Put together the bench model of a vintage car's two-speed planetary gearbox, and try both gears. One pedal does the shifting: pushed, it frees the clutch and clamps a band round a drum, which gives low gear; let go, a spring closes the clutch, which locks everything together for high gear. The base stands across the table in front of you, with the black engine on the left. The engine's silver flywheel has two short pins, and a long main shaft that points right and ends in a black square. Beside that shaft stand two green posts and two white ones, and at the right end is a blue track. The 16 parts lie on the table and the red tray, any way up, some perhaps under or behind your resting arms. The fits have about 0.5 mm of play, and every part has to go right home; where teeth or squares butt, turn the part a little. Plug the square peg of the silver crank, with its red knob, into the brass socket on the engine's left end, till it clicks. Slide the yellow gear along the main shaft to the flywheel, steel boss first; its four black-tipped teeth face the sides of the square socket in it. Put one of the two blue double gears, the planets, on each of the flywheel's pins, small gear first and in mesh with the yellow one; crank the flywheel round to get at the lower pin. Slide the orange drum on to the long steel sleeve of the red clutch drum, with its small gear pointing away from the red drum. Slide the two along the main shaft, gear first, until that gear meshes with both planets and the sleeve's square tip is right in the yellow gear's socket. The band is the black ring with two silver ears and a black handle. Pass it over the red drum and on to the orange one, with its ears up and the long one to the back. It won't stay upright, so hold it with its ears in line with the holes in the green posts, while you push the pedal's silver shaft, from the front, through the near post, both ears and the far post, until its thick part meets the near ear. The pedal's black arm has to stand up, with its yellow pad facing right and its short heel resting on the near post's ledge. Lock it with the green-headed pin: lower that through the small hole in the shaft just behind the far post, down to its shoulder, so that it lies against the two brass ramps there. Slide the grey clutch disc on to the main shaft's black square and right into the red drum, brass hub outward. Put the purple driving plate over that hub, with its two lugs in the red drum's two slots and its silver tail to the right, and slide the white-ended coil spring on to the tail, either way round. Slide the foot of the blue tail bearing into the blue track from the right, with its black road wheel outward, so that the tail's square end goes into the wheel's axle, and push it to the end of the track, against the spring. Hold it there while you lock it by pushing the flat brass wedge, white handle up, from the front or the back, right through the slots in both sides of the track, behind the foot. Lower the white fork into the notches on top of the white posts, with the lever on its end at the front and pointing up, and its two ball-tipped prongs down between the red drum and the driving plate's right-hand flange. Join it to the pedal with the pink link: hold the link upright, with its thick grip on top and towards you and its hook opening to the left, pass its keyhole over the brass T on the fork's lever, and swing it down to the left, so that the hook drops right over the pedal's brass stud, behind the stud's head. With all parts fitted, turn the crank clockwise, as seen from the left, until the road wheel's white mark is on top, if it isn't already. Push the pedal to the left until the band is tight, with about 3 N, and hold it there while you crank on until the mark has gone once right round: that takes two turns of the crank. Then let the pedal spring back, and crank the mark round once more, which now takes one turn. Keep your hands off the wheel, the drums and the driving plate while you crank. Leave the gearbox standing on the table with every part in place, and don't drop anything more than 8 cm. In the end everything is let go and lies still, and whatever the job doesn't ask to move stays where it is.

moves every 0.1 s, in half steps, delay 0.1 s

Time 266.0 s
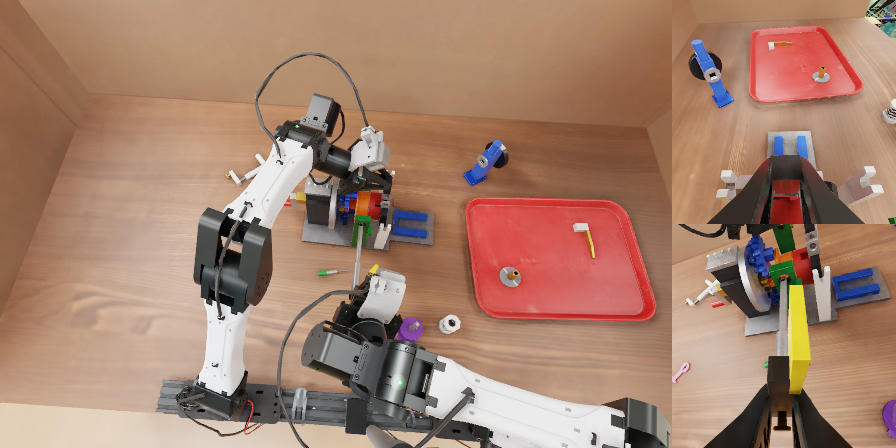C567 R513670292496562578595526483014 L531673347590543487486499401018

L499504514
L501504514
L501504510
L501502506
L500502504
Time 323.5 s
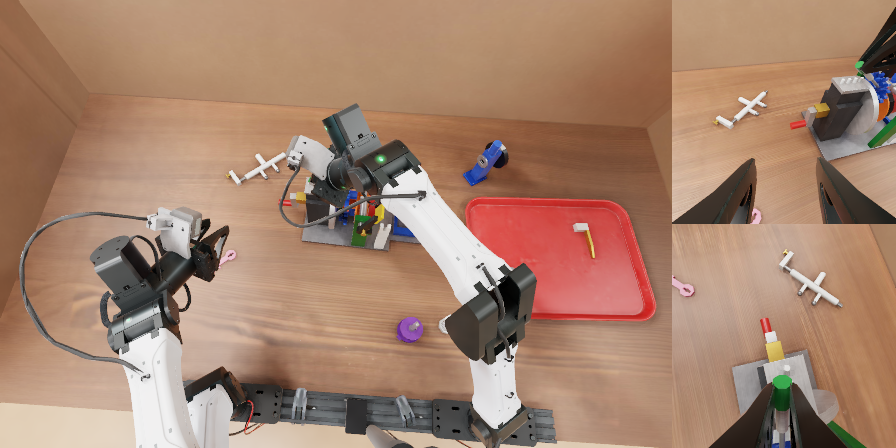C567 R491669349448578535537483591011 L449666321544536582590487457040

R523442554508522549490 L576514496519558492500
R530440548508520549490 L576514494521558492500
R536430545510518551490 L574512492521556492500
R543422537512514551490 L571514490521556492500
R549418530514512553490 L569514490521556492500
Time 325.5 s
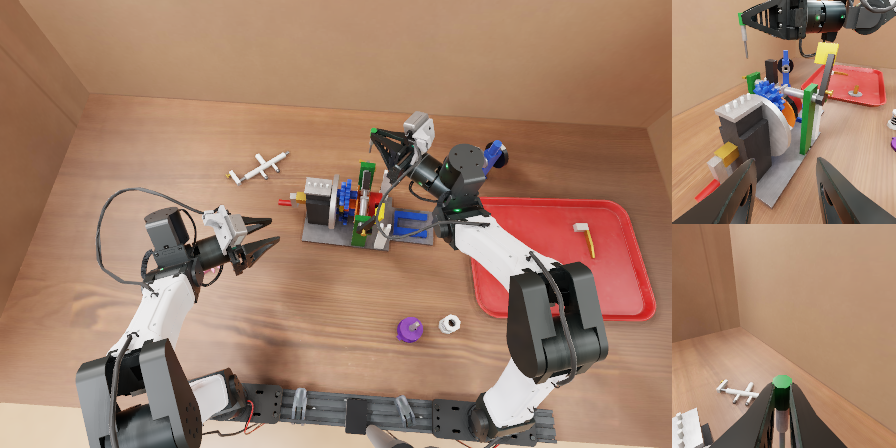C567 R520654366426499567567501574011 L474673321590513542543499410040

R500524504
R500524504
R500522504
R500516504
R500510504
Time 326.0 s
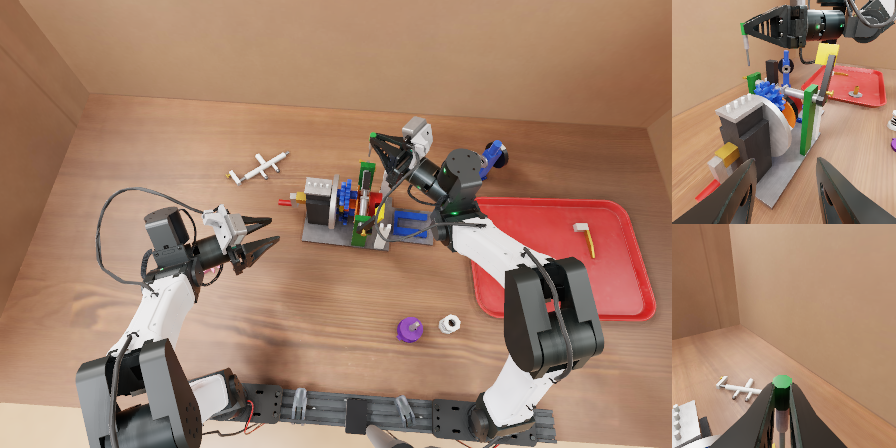C567 R520657366426499567567501574011 L474673321590513543543499410040

R500506502
R500504502
R500504502
R500504504
R502502504
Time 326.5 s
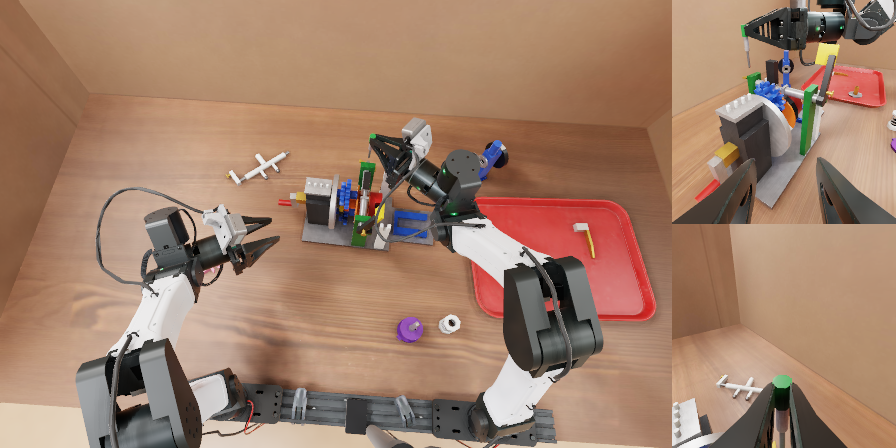C567 R519658366425500567567502575011 L474673321590513543543499410040

R502500504
R502494504
R502492504
R502492504
R502492504
R500492502
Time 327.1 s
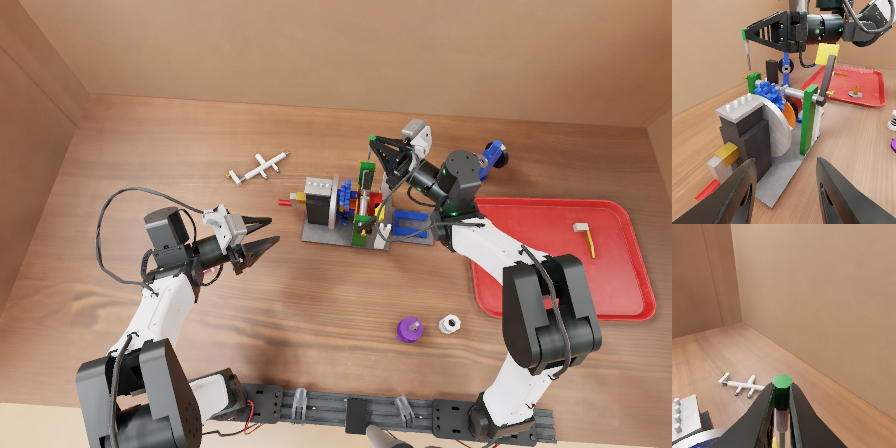C567 R520659366425500566566503575011 L474673321590513543543499410040

R498492502
R498492502
R498492502
R500494502
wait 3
R500502500
R500508500
R500512498
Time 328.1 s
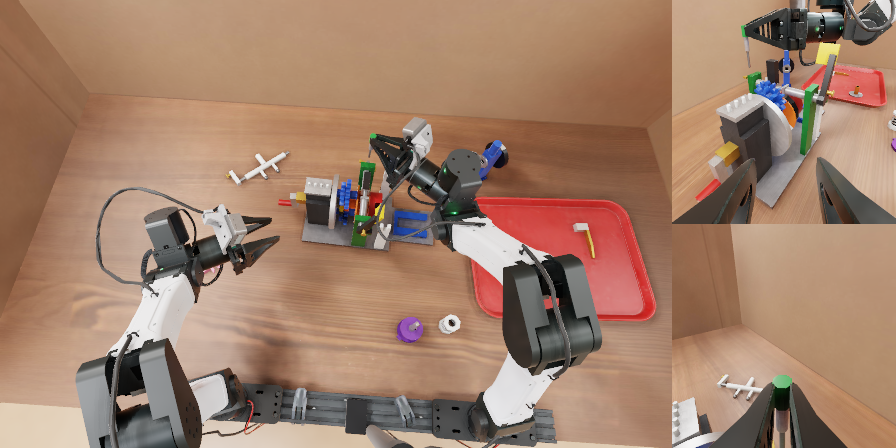C567 R520658366425499566566502575011 L474673321589513543543499410040

R500518498
R500520498
R500526496
R500528496
R499528494
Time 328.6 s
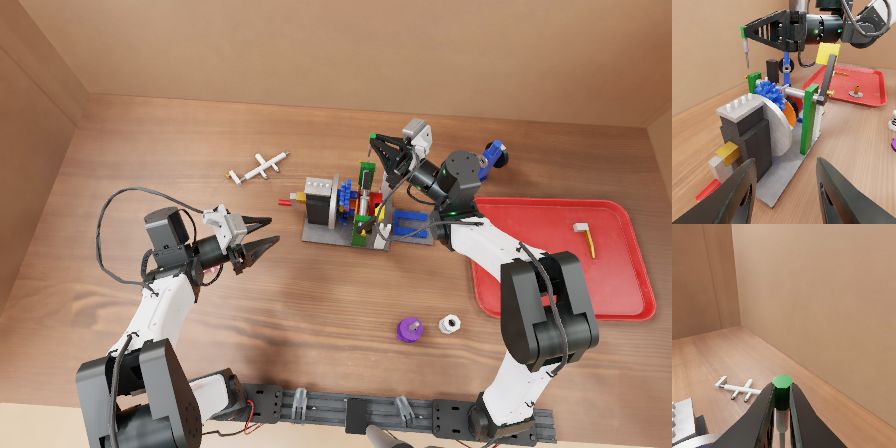C567 R520659366425497566566501575011 L474673321589513543543499410040

R499530492494500499490
R501532492494500499490
R501532492494500499490
R501534492492500497490
R501532490492500497490
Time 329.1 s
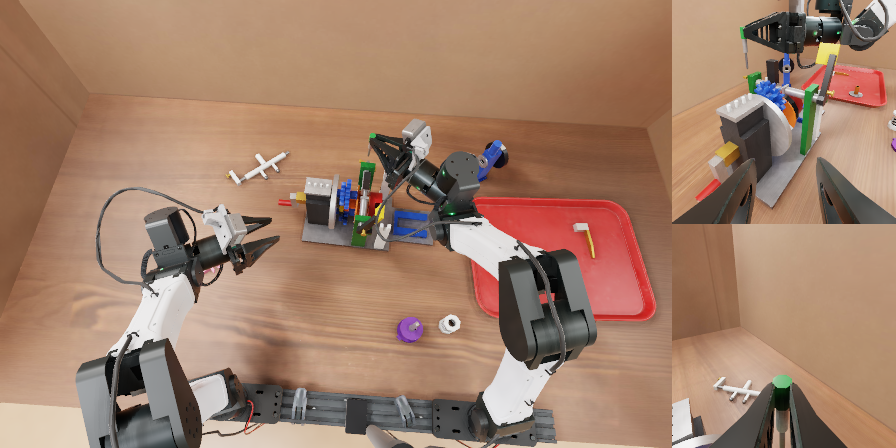C567 R520659367425496566566500575011 L474673321589513543543499410040

R501530490492500497490
R501530490492500499490
R501530490492500499490
R501524492494500499490
R500514496
R500508498
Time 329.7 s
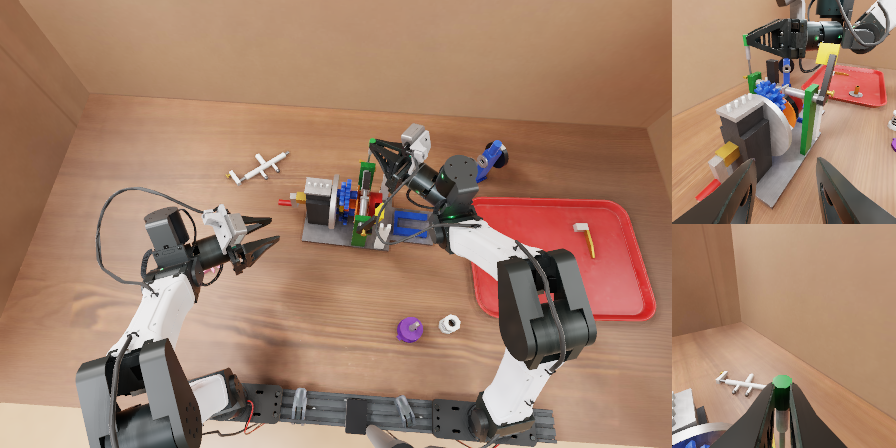C567 R520662366425499566566502575011 L474673321589513543543499410040

R500504498
hold
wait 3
R498502500
R498504500
R498506500
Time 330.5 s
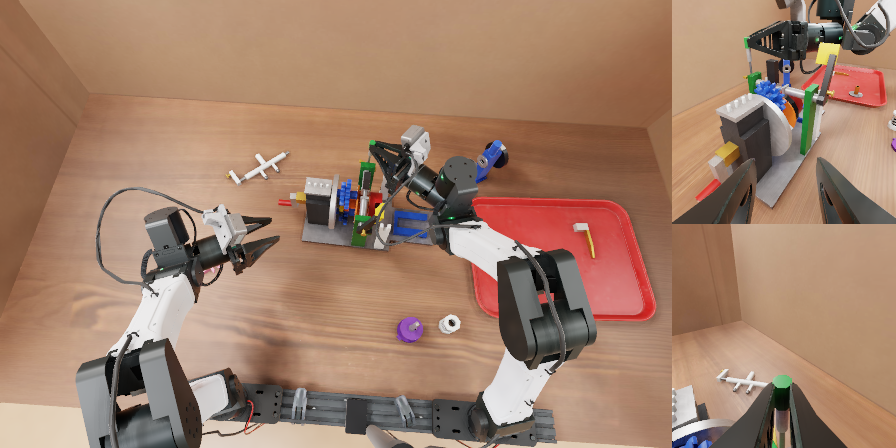C567 R520663365425499566566502575011 L474673321589513543543499410040

R500508500
R500510500
R500510500
R500510502
R500510502
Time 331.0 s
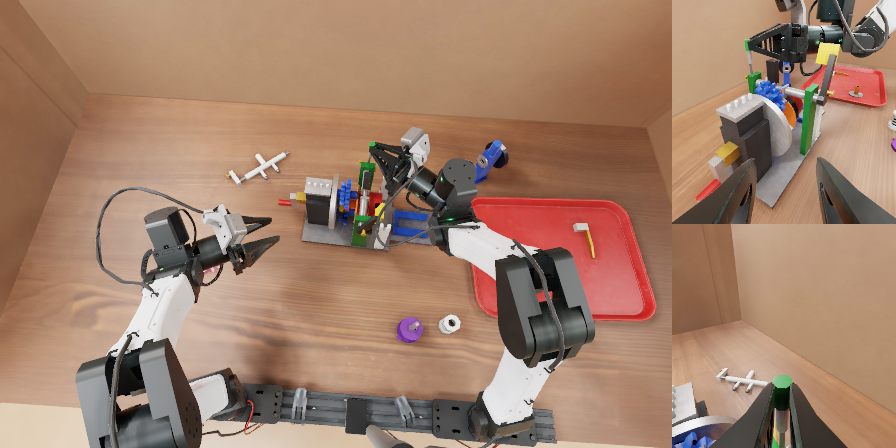C567 R520664365425499566566502575011 L474673321589513543543499410040

R500510502
R500512500
R500510500
R500508500
R500508500
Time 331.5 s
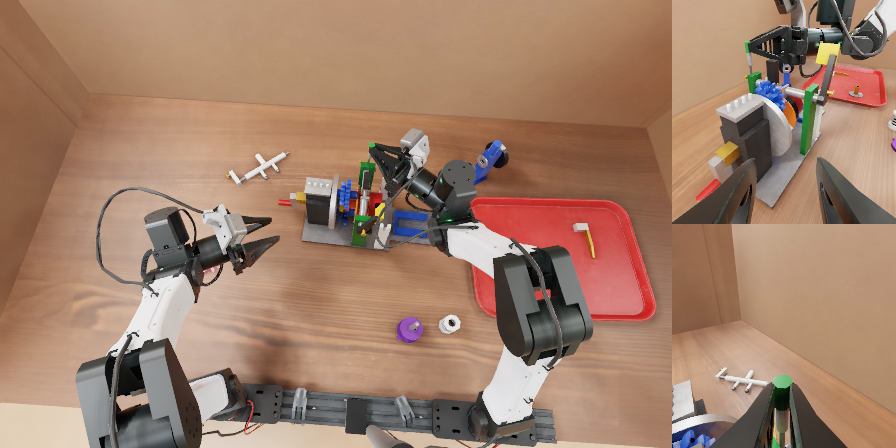C567 R520665365425499566566501575011 L474673321589513543543499410040

R500508500
R500508500
R500508500
R500508500
hold
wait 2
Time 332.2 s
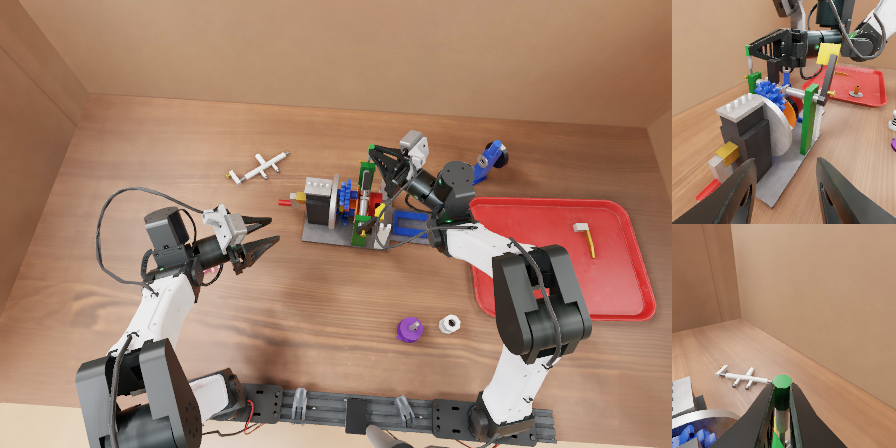C567 R520667365425500566566502575011 L474673321589513543543499410040

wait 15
R500500502
R500502502
R500506504
R500508504
R500512504
R498512504
R498514504
R498516502
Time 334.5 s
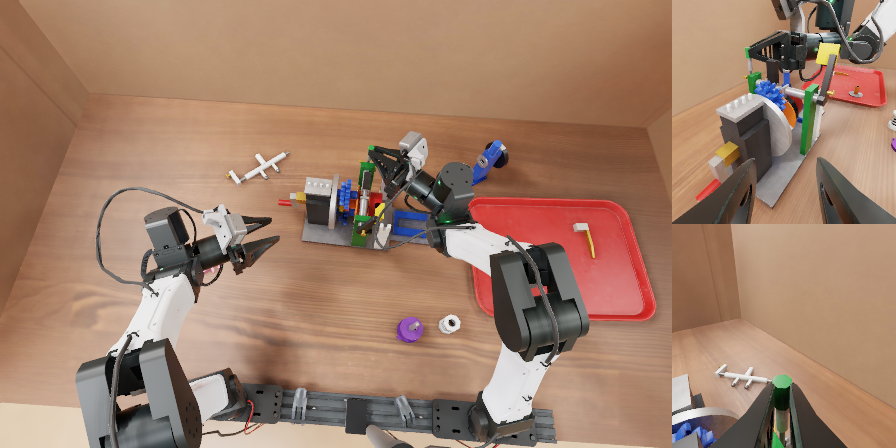C567 R520668365425499566566502575011 L474673321589513543543499410040

R500514502
R500516502
R500520500
R500522500
R500524500
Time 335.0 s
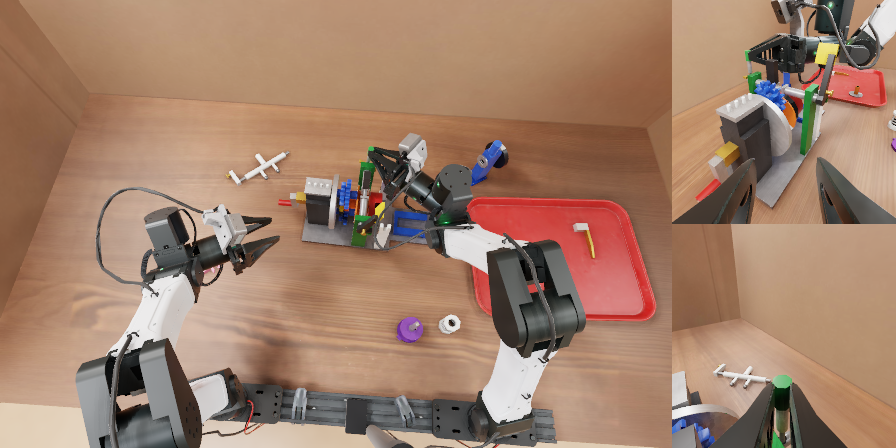C567 R520669366425498566566501575011 L474673321589513543543499410040

R500520500
R500516500
R500512500
R500508500
R500508500
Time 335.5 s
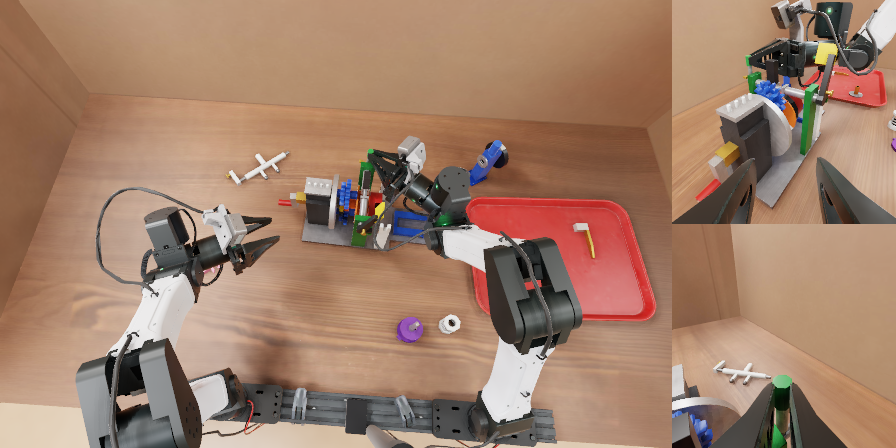C567 R520671366425499566566502575011 L474673321589513543543499410040

R500508500
R500508500
R500504500
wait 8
R500500500500500500524
R500500500500500500524
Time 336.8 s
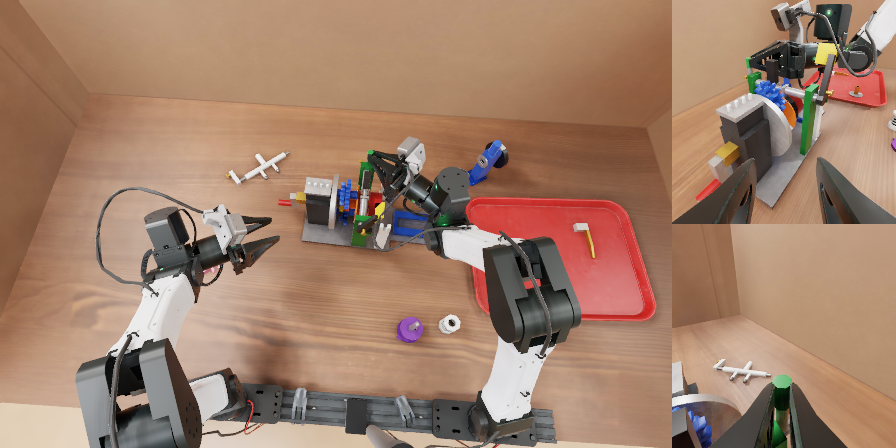C567 R520672366425499566566502575014 L474673321589513543543499410040

R500500500500500500517
hold
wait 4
R511500491
R523502482
R543500464
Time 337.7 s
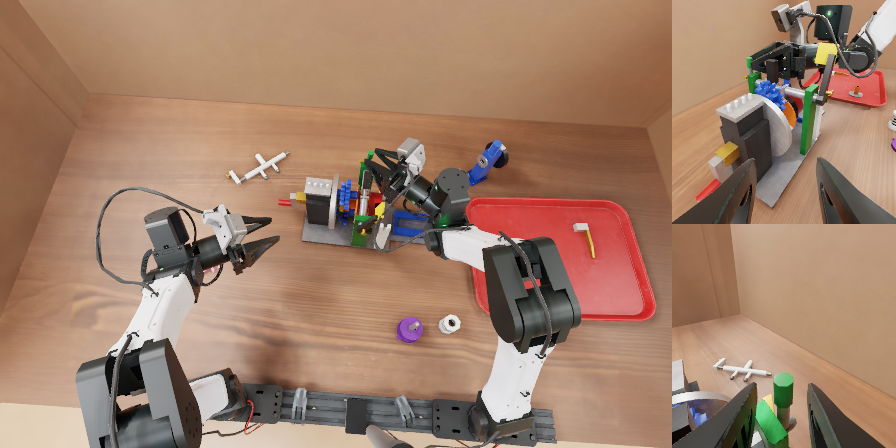C567 R520674365425500566566503575033 L474673321589513543543499410040

R560486453502500500500
R547470462
R543468464499496488500
R545474460494492476500
R555472457493492466500
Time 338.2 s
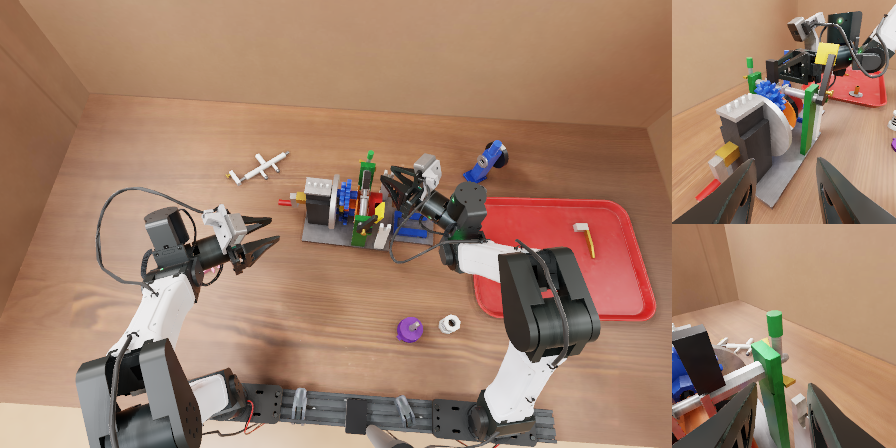C567 R529680359426507567567507573033 L474673321589513543543499410040

R555470459497490462500
R549472462498488458500
R548468470502486458500
R549454482508486457500
R551448490512486457500
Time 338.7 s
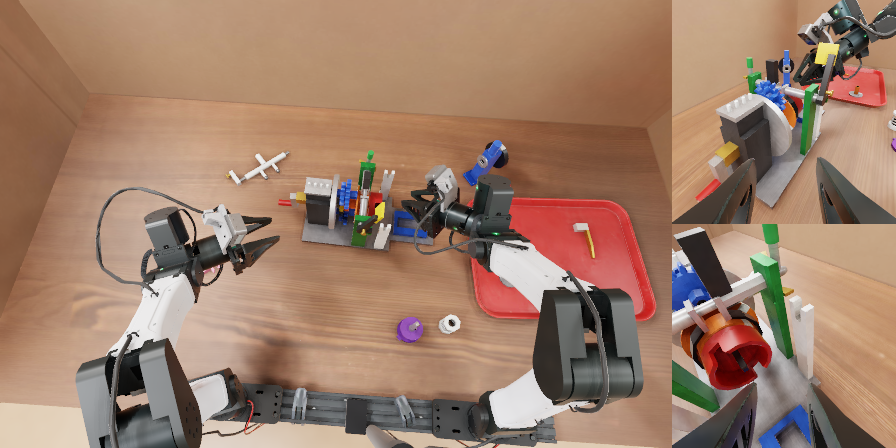C567 R541688347430543557567513573033 L474673321589513543543499410040

R556452493510486455510
R560460495508488453510
R562466497506488453505
R564468497504490453500
R566472496502490452500
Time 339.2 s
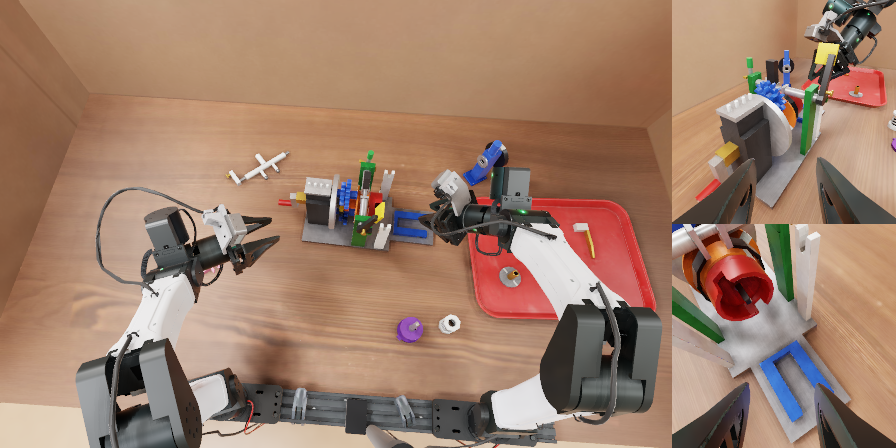C567 R552690339441570540563508577043 L474673321589513543543499410040

R568480494498490452500
R570488494496490452500
R572496494492492451500
R572504492486492451500
R573508490484492451500
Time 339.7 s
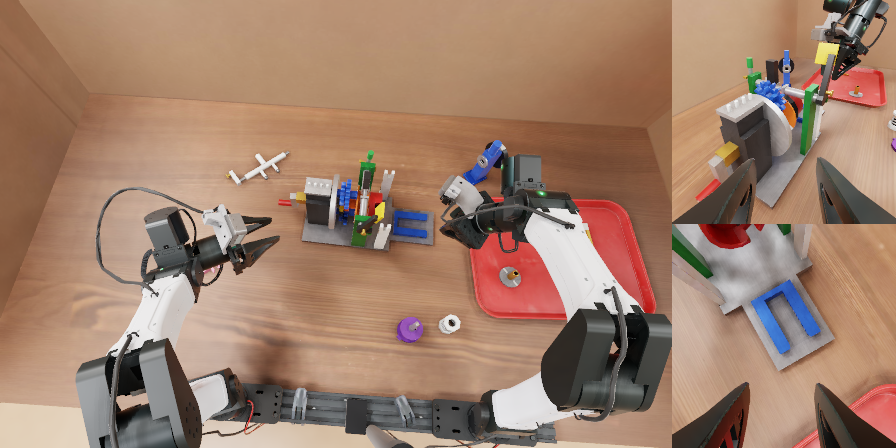C567 R564690332461588527559502581043 L474673321589513543543499410040

R573508490484494451500
R575508488484494451500
R575506486482494451500
R575506484480494452500
R575506484480494452500
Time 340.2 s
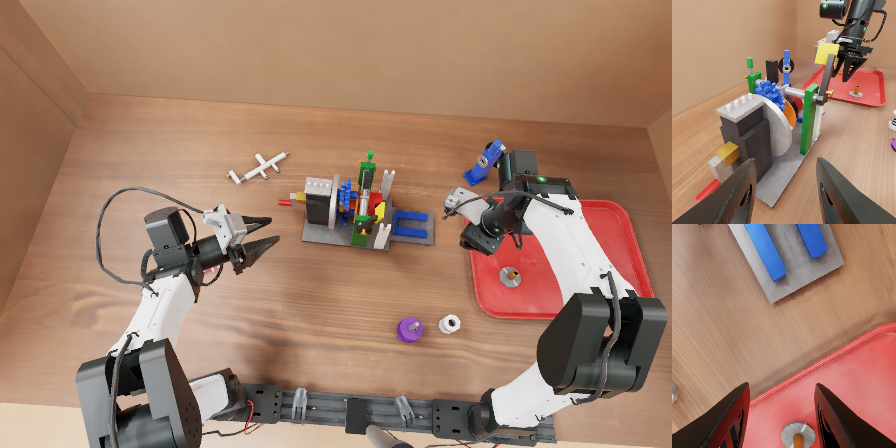C567 R576695326487599508556500583043 L474673321589513543543499410040

R573506484480494452500
R573506482480492452500
R573504482478492452500
R571502484478492454500
R561500489482494457500
